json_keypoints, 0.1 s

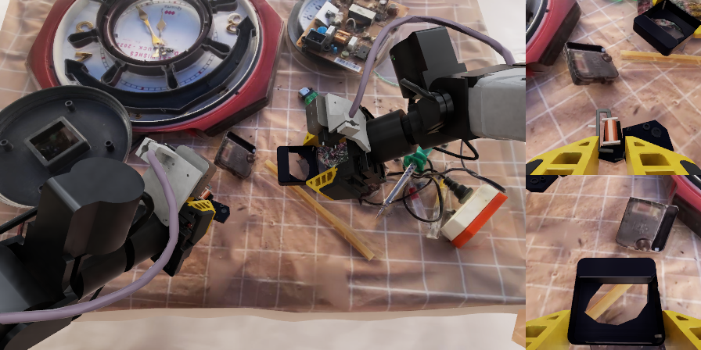R 311 -46 56, -6 81 -58, 100 8 1, 56. L 233 105 82, 63 -44 -64, -58 -82 -1, 15. Camera 47 5 550, 44 4 -90, 5 -100 -2
{"right": {"points": [317.2, -142.8, 125.8, 272.8, -48.4, 55.4, 348.4, -42.7, 56.1]}, "left": {"points": [157.8, 157.2, 159.6, 223.1, 90.5, 82.2, 243.2, 118.9, 82.5]}}

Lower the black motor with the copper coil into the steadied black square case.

{"right": {"points": [292.7, -114.6, 136.9, 247.8, -22.1, 65.5, 318.6, -14.5, 66.4]}, "left": {"points": [169.6, 186.4, 187.1, 217.3, 102.1, 114.7, 240.7, 120.5, 114.9]}}
